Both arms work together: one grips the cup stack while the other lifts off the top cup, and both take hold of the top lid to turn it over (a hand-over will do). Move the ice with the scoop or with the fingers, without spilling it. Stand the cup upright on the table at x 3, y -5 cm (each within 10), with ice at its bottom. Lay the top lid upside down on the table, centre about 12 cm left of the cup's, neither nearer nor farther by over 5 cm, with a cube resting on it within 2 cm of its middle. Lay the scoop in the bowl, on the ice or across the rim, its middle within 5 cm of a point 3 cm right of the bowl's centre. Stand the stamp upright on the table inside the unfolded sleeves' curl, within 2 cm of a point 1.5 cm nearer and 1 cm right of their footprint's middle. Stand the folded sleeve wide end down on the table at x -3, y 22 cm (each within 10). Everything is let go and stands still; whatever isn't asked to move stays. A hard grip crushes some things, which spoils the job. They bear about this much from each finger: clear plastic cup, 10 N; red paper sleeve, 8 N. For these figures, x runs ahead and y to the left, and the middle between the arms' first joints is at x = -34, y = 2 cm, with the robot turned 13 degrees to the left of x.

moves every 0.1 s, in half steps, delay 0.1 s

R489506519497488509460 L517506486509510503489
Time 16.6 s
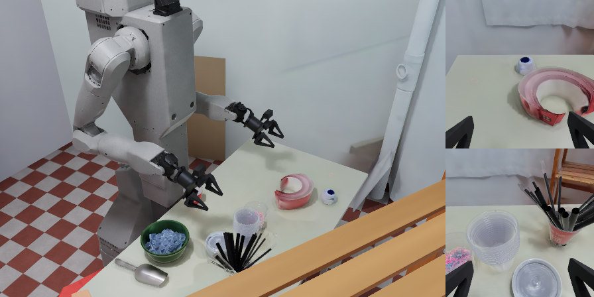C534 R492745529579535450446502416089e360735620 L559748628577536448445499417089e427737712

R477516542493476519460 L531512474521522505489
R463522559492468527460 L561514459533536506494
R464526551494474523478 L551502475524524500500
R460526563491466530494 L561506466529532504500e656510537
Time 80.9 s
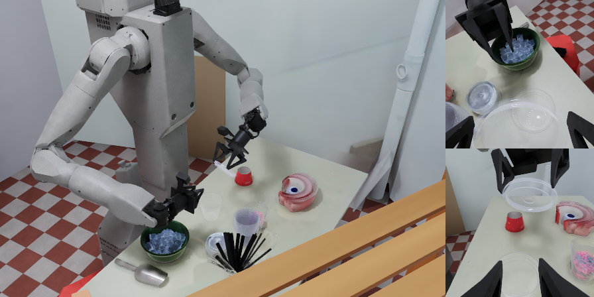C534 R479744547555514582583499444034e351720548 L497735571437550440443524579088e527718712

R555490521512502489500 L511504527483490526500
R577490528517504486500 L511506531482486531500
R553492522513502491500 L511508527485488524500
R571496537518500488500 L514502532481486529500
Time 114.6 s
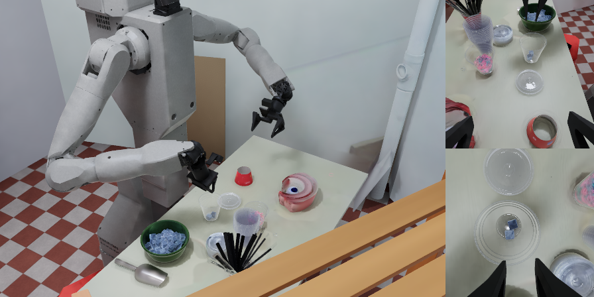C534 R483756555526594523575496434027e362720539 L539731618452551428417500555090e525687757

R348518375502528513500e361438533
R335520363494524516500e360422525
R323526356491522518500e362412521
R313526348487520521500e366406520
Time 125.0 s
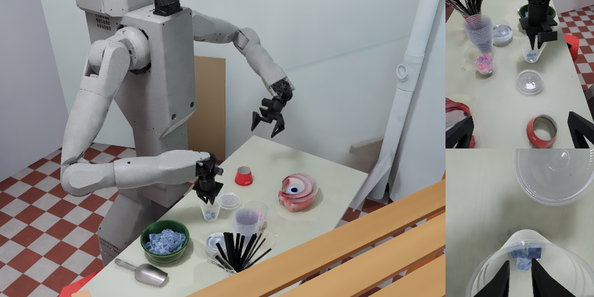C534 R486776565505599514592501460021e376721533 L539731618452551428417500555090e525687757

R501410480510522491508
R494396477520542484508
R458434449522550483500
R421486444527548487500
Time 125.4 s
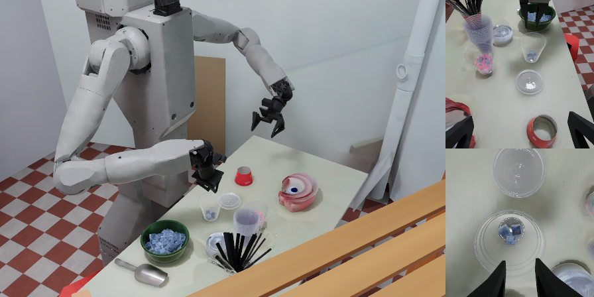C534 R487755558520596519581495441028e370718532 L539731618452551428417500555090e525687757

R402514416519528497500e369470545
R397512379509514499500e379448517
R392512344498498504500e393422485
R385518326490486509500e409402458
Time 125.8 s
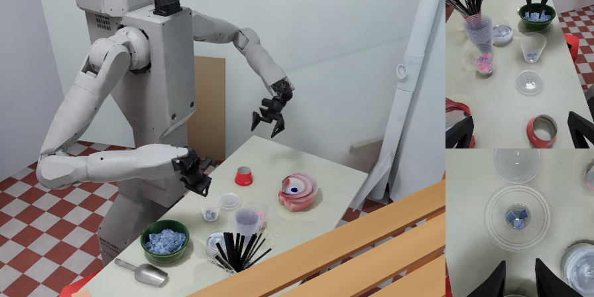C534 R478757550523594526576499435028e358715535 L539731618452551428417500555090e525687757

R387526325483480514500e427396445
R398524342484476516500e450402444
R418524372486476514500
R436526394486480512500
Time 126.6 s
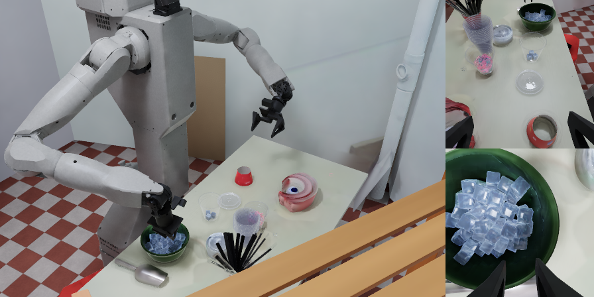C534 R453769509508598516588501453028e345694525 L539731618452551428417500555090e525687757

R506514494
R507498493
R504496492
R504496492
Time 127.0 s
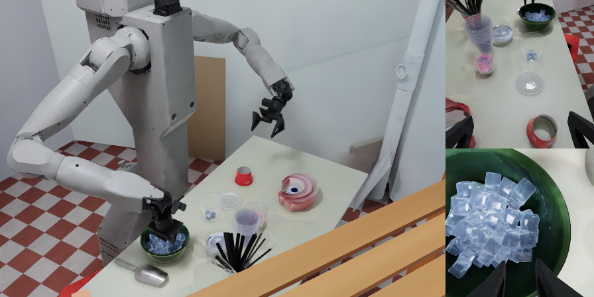C534 R453773509508598517588501452028e345697526 L539731618452551428417500555090e525687757

R503496493
R503496493
R504496495
R502498496
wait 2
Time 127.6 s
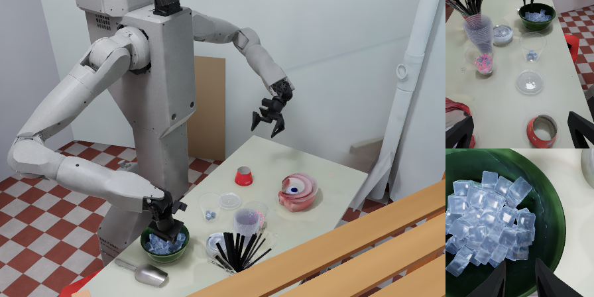C534 R453773509508598516588500452028e346697526 L539731618452551428417500555090e525687757

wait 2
R499516498
R498534497
R499538498
R500536507
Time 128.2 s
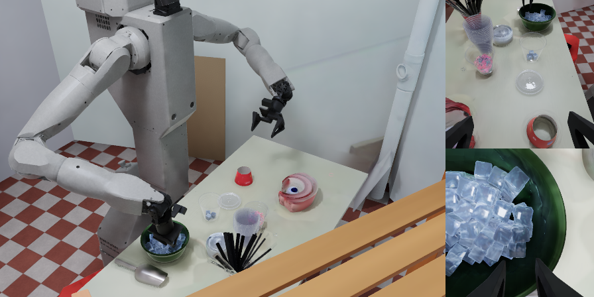C534 R453777507508599515588500452028e346698527 L539731618452551428417500555090e525687757

R502526506
R504518502
R502516503
R502516503
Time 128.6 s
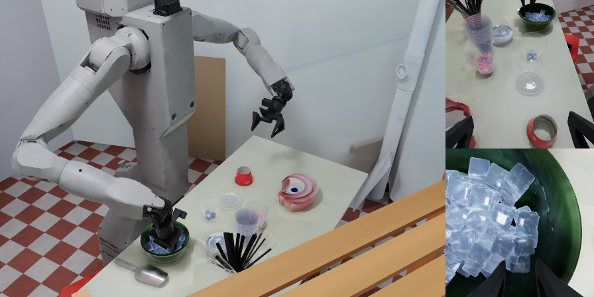C534 R453781507508598515588500452028e347701528 L539731618452551428417500555090e525687757

R501512504502498499484
R501506504502498499484
R499502503500500500493
hold
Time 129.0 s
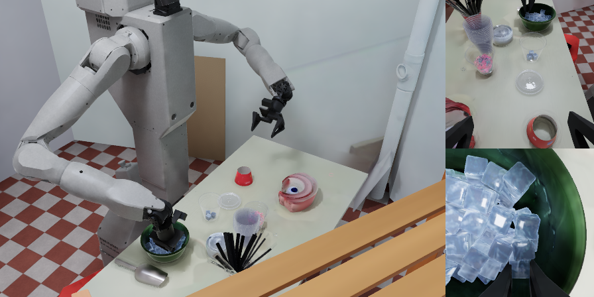C534 R453783507509598516588500453015e347701528 L539731618452551428417500555090e525687757

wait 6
R501480502
R501460502
R501424502
R501396497
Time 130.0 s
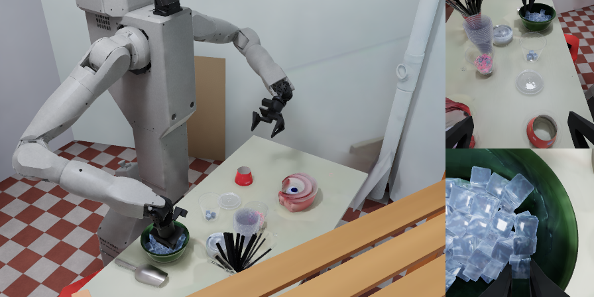C534 R454778509509598516588500453015e347700528 L539731618452551428417500555090e525687757

R519408528500498500500
R537436562
R557466606504494499500
R577474624507492496500
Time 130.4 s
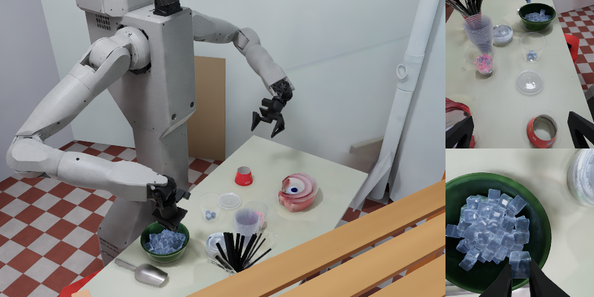C534 R458763520507598517589502454015e349698524 L539731618452551428417500555090e525687757

R591470624504494492500
R594466618504496492500e578556501
R592466619504496492500e587550497
R592466619504494495500
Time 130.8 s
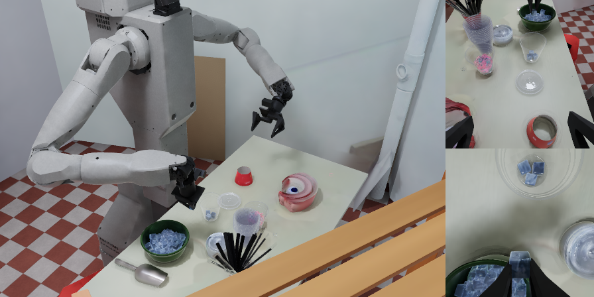C534 R472761542508598520590501457015e359708527 L539731618452551428417500555090e525687757

R599468619501496494500e612558509
R608472628504496492500e621558515
R604482615504498495500e625552517
R607486602e627548520
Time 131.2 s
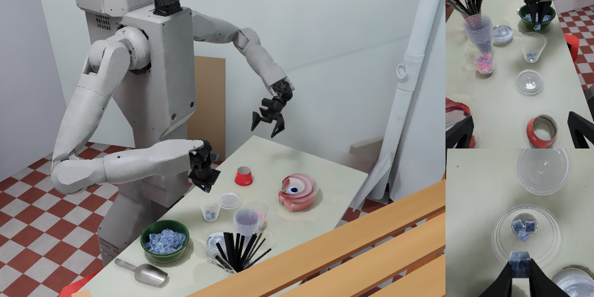C534 R486758563509597522592501460015e376717528 L539731618452551428417500555090e525687757

R605494591e624542527
R598498584
R571518558497500499500
R546540539494500502500
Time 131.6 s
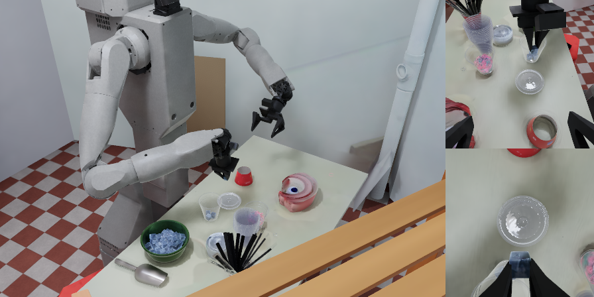C534 R504759581510597522592499460015e397725534 L539731618452551428417500555090e525687757

R520566515491500504500
R506582501490500507500
R499570498492500506500
R497554499493502504500
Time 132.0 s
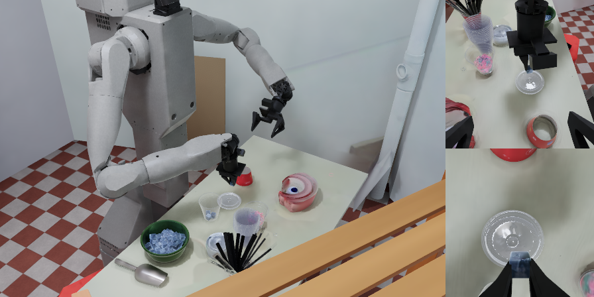C534 R508774583507599514591499459015e403729539 L539731618452551428417500555090e525687757

R497528502
R498508504
hold
hold
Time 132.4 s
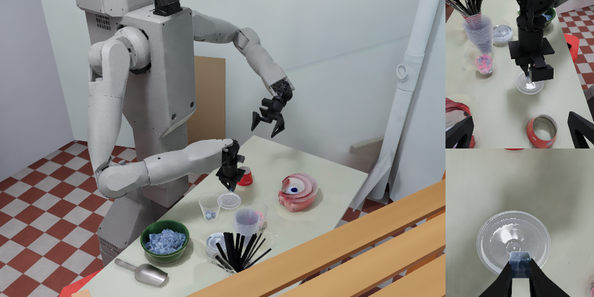C534 R508778584506599513591499459015e403730540 L539731618452551428417500555090e525687757

hold
R499516498
R499534498
R496542501
R491544504
R495534503
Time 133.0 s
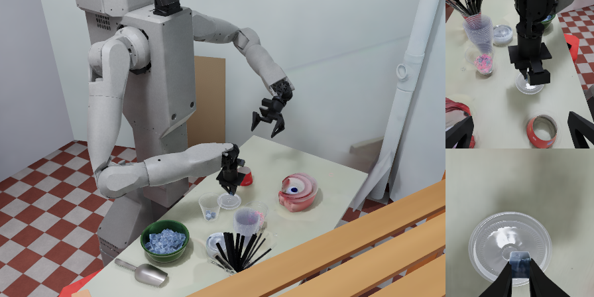C534 R508783584507599512591498459015e402731542 L539731618452551428417500555090e525687757

R498528504e493516529
R499524503e494516531
R497524507
R494516509
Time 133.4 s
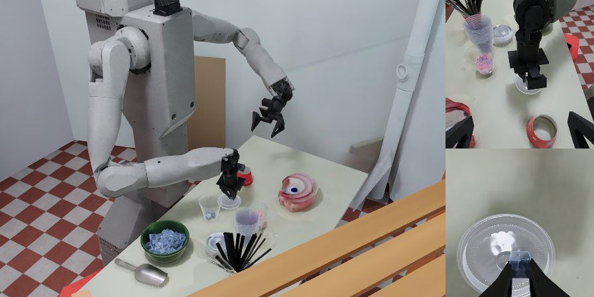C534 R509788583508599512591498459015e400733546 L539731618452551428417500555090e525687757

R498506504
hold
hold
R500500500501498502506
R500500500501498502506
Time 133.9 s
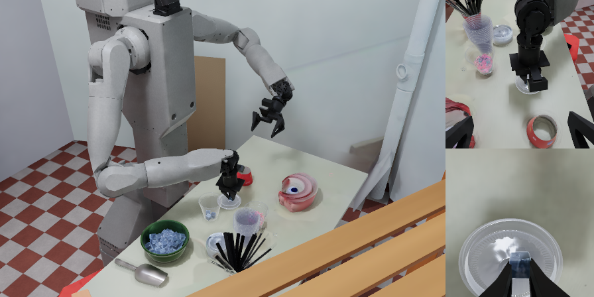C534 R508789584507599513591499459017e400734547 L539731618452551428417500555090e525687757

hold
hold
hold
hold
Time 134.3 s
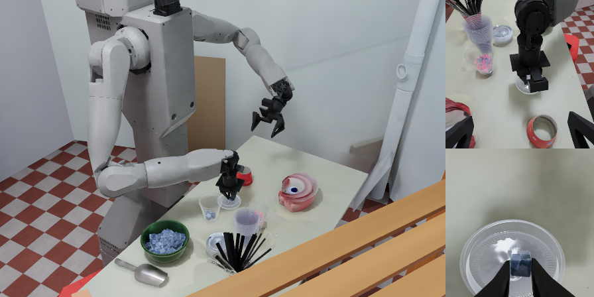C534 R508790584506599513591500459020e400734547 L539731618452551428417500555090e525687757

R500490500
R502482499
R502468496
R502456496
R504412495507500496512e499490481
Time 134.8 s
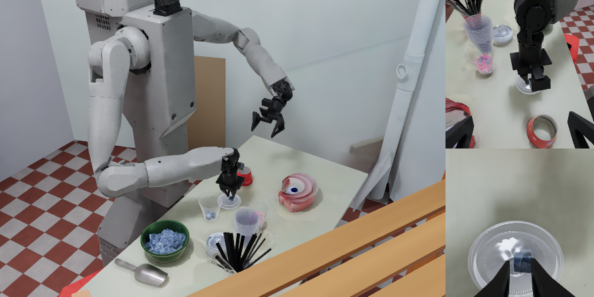C534 R508786585505599514592501460020e401733546 L539731618452551428417500555090e525687757

R503376491512502492512e497484471
R495370479517502489507
R482388469517500489500
R445436436516500492500
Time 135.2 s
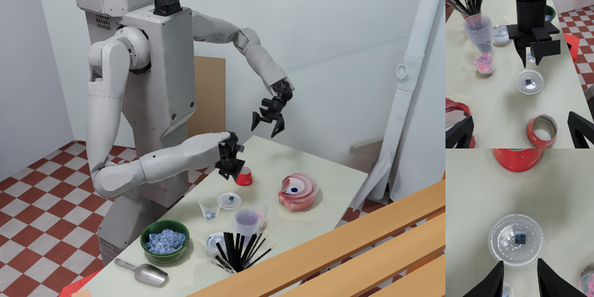C534 R508762584511596525592500460032e399730541 L539731618452551428417500555090e525687757

R411480411517500493500e373456455
R383512398519502497500e343442456
R372514393521502495500e334428462
R374508385515528490500e312424489
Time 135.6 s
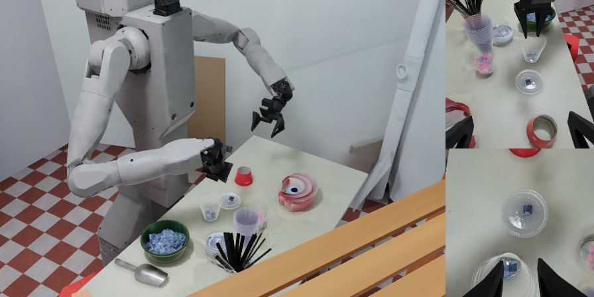C534 R496756570517592537592499460032e381723535 L539731618452551428417500555090e525687757

R366508380509554489500e293422522
R351508376510574486500e272420562
R331508363510592483500e250420608
R306508337509610482500e235422657
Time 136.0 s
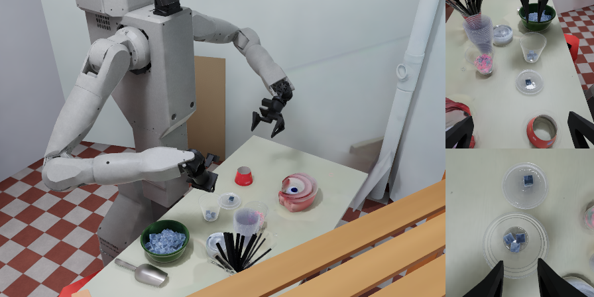C534 R485756558526589538586497448032e363717535 L539731618452551428417500555090e525687757

R282506309508628480500e229428709
R255506284508644480500e233436759
R226508262509662477500e246448811
R197510241509676477500e270460853
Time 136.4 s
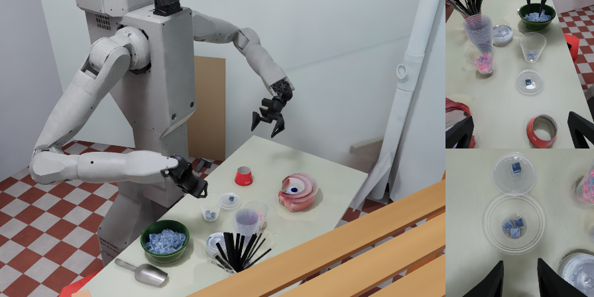C534 R478756550539585535573495431032e350717545 L539731618452551428417500555090e525687757

R167512218510692476500e298472884
R179514234509678482500e324472858
R151520219509690482500e360480869
R169524245510674486500e384476832
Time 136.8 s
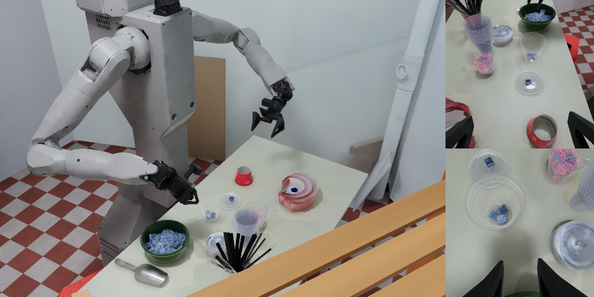C534 R472754540552581527554493416032e342720561 L539731618452551428417500555090e525687757

R151526236510682486500e425488825
R147536241513684487500e468502811
R150546249513684487500e510516790
R175574275512664489500e522516748
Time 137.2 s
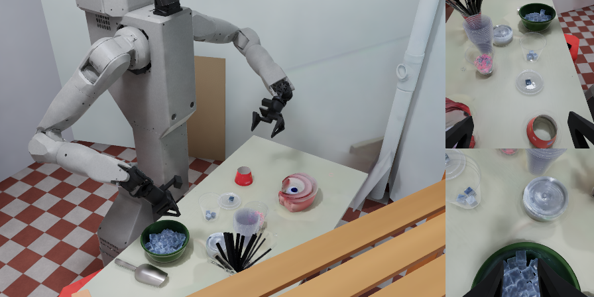C534 R458754524564576509521494402032e337723583 L539731618452551428417500555090e525687757

R199604305510642491500e530514709
R231620341511620495500e531510672
R274624387511596498500e531508636
R332600433507566500500e524504597
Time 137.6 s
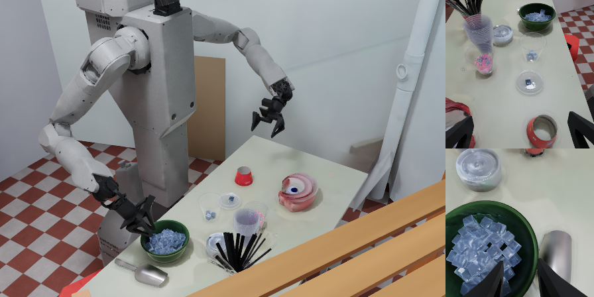C534 R431763500564573477470497405032e340726604 L539731618452551428417500555090e525687757

R401566478507536500500e515502558
R472524505504510499500
R507496507
R506490494
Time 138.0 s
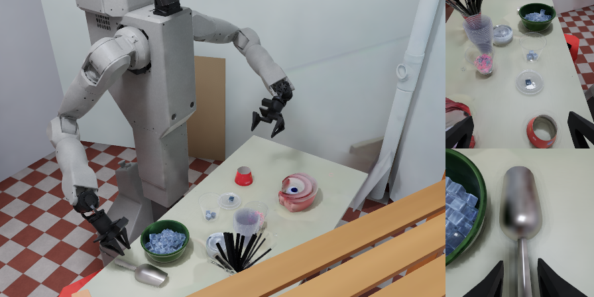C534 R417773498559575470454501411032e342726614 L539731618452551428417500555090e525687757

R501496494
R499496496
R501496497
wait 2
R507524493500496500500
R514548486500492500500
R513558487501494502500
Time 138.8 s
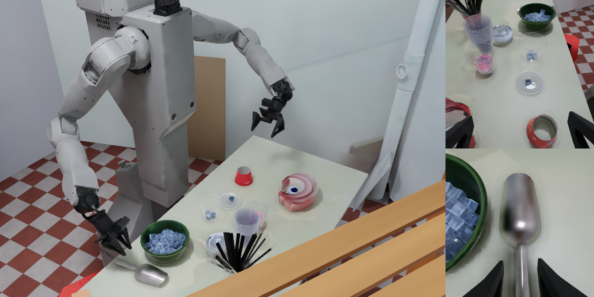C534 R419776496561574471457500410032e342727612 L539731618452551428417500555090e525687757

R507552493
R501544497
R501542502
R498538501
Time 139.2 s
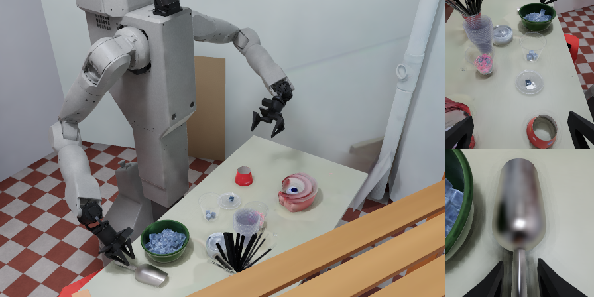C534 R420785495561574471458499409032e344729609 L539731618452551428417500555090e525687757

R497534502
R499528503
R499524503
R499514503502500499475
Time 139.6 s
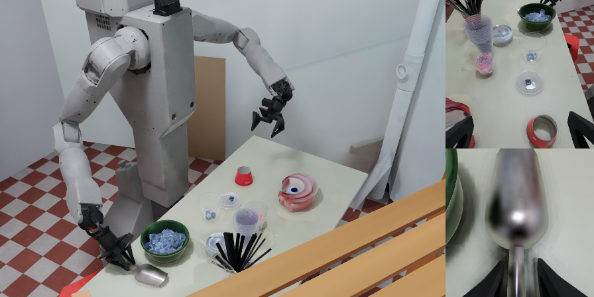C534 R420790495561574471458499409032e345730609 L539731618452551428417500555090e525687757

R499508503502500499475
R499504503500500500489
R499504503500500500493
R499504503500500500493
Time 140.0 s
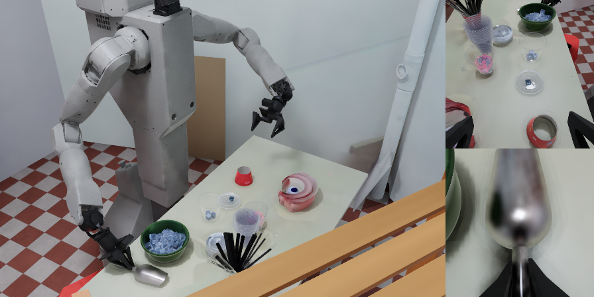C534 R420790494561574471458499409015e346730609 L539731618452551428417500555090e525687757

R499504503501500502493
R498504504
R499502503
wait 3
R498492497
R496482493
R493462486
R491444480
R491416480
R493402486
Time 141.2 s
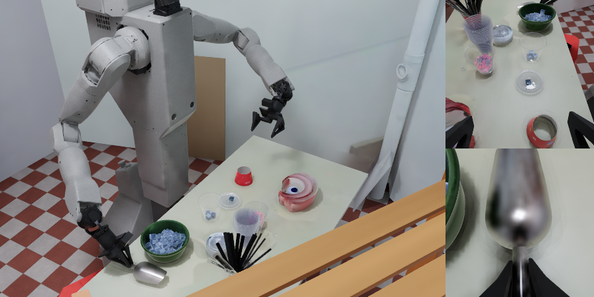C534 R419782492560575472458500409015e344729608 L539731618452551428417500555090e525687757

R499402496
R501408497
R517436522
R533462545
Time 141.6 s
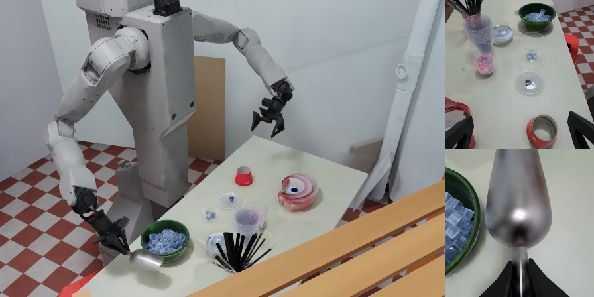C534 R419766493560575471458499409015e341727607 L539731618452551428417500555090e525687757

R548488571
R551504583e528506570
R549504583e532504572
R549502580
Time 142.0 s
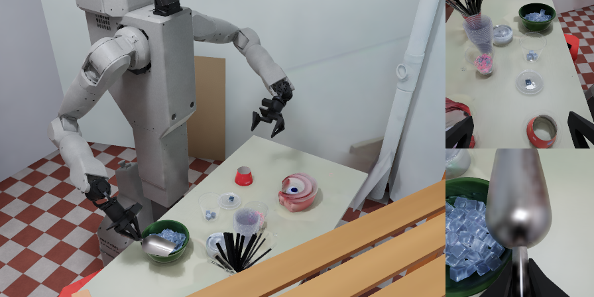C534 R429764506560575472459499409015e343727616 L539731618452551428417500555090e525687757

R540510562
R524520542
R506522516
R498522504
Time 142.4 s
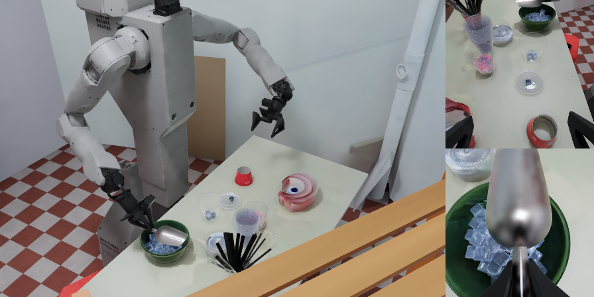C534 R437768518561574472458500409015e347727626 L539731618452551428417500555090e525687757

R496512498
R498502497
R498496497
R499494498
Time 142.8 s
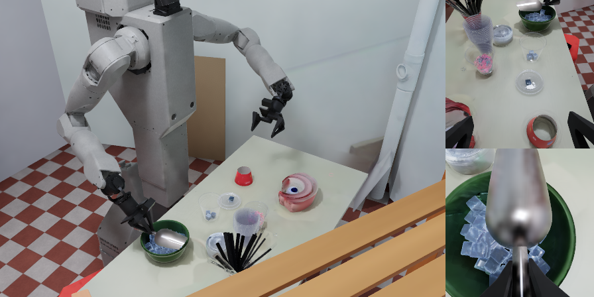C534 R436771518560575472458500409015e348727626 L539731618452551428417500555090e525687757

R501496497
R501496497
hold
R498508501
R499518503
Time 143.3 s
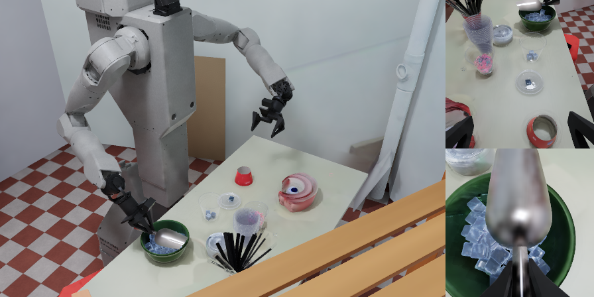C534 R436770518560575472458500409015e348727626 L539731618452551428417500555090e525687757

R498522504
R498522504
R499516503
R500514500
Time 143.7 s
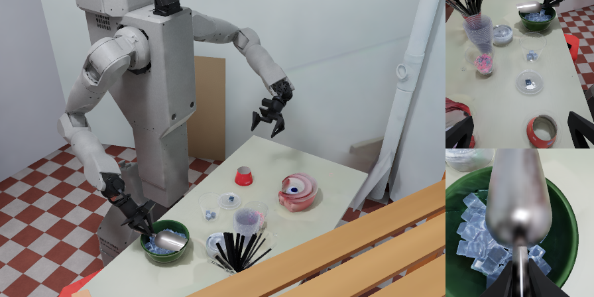C534 R435773518560575472458499409015e348727627 L539731618452551428417500555090e525687757

R501508502
R499506503
R499504503
R501504502
